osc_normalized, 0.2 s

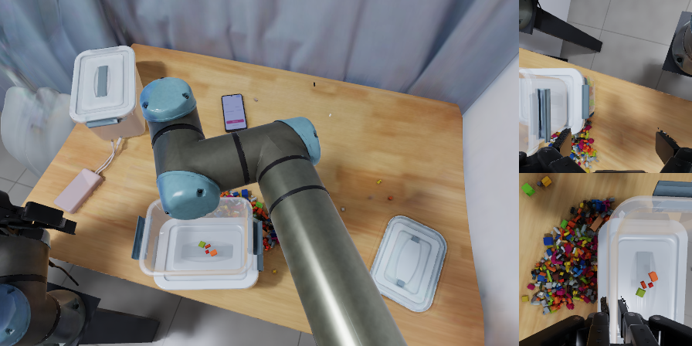R 327 21 256, -8 -2 -100, -95 -29 9, 12. L 175 260 303, 11 -38 -92, -26 88 -39, 88. Camera 100 -175 897, 46 13 -88, 27 -96 0

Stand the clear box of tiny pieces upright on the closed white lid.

[-0.002, -0.003, -0.030, 0.000, 0.000, 0.000, 1.00, 0.000, 0.000, 0.000, 0.000, 0.000, 0.000, -1.00]
